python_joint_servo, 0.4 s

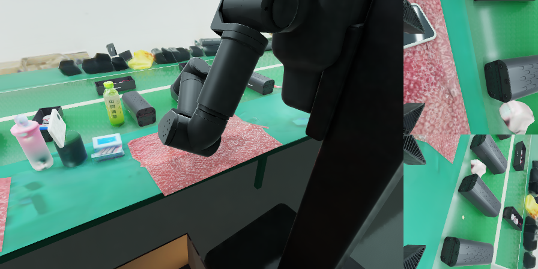R joints 62 -8 -46 -160 -30 41 30, 267 -318 205, 78 26 -57, 30 -95 -2, 108. L joints 0 31 -18 -131 88 71 71, 360 141 73, 53 -8 -84, -23 -97 -6, 98. Camera -377 595 552, 70 -45 -55, -54 -84 0
right.servo_j([1.085, -0.140, -0.795, -2.797, -0.525, 0.720, 0.523])
right.gripper.move(0.108)
left.servo_j([-0.005, 0.547, -0.318, -2.281, 1.530, 1.236, 1.233])
left.gripper.move(0.098)

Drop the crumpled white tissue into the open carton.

left.servo_j([-0.293, 0.483, -0.508, -2.106, 1.642, 1.354, 1.269])
